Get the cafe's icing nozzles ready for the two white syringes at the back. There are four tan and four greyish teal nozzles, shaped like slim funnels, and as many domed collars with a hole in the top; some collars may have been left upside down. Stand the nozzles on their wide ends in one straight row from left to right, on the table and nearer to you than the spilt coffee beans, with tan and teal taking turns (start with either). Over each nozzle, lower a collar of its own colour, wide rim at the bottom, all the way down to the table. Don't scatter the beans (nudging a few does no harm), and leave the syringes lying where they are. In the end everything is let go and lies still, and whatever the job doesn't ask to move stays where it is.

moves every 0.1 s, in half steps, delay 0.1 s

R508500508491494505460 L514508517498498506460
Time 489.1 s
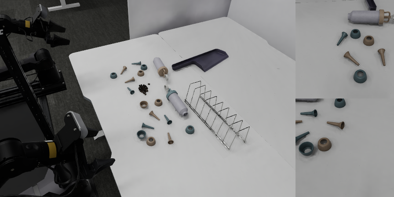C544 R471633338570555547553505415101 L412621473583544536538504408102

R514500517483488510460 L530516532498496510460
R521498522477484512460 L547526548498494514460
R524492525476484509460 L556530557502492516460
R528488527477484508473 L559530560502492516472
R523490518483488504490 L543518542502496510489
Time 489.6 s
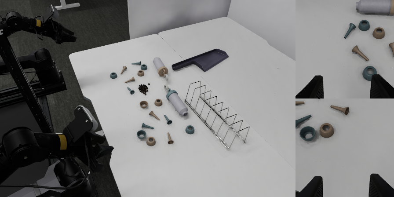C544 R473634340561565545558501419036 L418625479577551537540506408038

R522490520486488503500 L544518540507498509500
R525492524484486506500 L550526545510498513500
R529492530482482507500 L560534552511498515500
R525492524487486505500 L547522537509498508500
R527494523486486503500 L551522533510500507500
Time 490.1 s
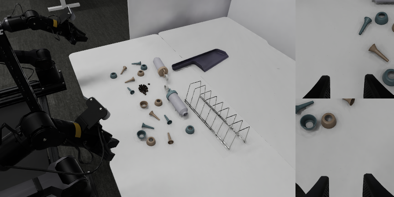C544 R477634344552576540566495425026 L428632489570559542541516410027

R531496524482484506500 L558528533509504508500
R538498529480482507500 L569536538511506511500
R527496524487486505500 L548524525508506506500
R528498525488486503500 L550526521505508504500
R533502529486484507500 L558534523502512505500
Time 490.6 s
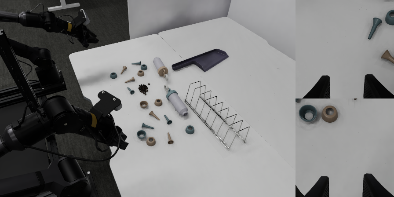C544 R481635348544583535573489433026 L438637495566561544537525410027

R540504534482480507500 L570544524501514507500
R529502528488486503500 L554526516504512502500
R531504529488486503500 L556524515501514498500
R535508530487484505500 L563530516498516499500
R544512534482480507500 L575538519494520499500
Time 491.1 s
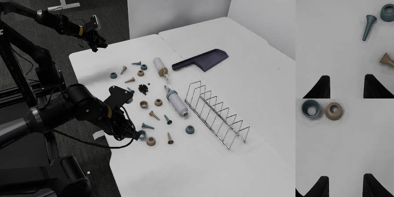C544 R486637353535589529580488442026 L449647499566565538526527408027

R534506528488484503500 L555526513494516498500
R535510530488484503500 L554528512489518495500
R540516533485480504500 L558538512484522496500
R547520537482478507500 L565550515480524496500
R552528542480474507500 L565556515476528494500
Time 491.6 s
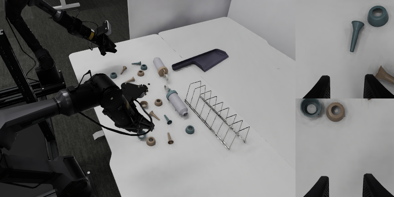C544 R492639358527593524586488451026 L459656502568568527515523404027

R557536546477470508500 L562558518475528493500
R546532539482474506500 L548544514477524492500
R550536541482474506500 L540542517478524491500
R554542542482472507500 L537544525476526490500
R547538537484474506500 L531538524478522491500
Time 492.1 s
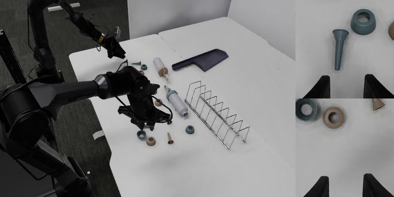C544 R502647366514598512595490470026 L470669506573568501496506400027

R545542537483474508500 L529526514486514492500
R546548539482472507500 L529518508493504495500
R543546536482474507500 L528512505
R542552535482472507500 L522506505
R542556533482470507500 L514500504
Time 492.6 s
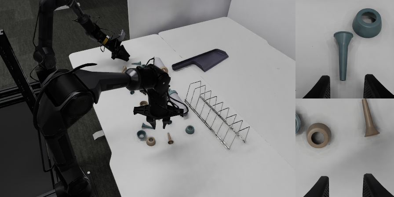C544 R512657374508600504599493488026 L474675509574566490489498401027

R539554530483472508500 L509498504
R534548528484474506500 L509498504
R527540523487478505500 L510498502
R523536518489480506500 L508498501
R518530514490484504500 L508498501
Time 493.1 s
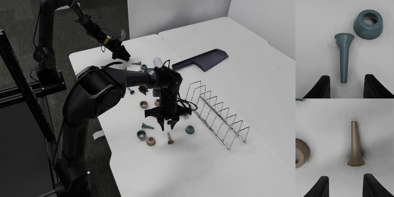C544 R520667381503600496600497505026 L475676509575566490489498401027

R515524511492486503500 L507498503
R512520507492488503500 L507498503
R507514505495490502500 L508498501
R506514502493494501500 L507498503
R504516502491496501500 L507498503
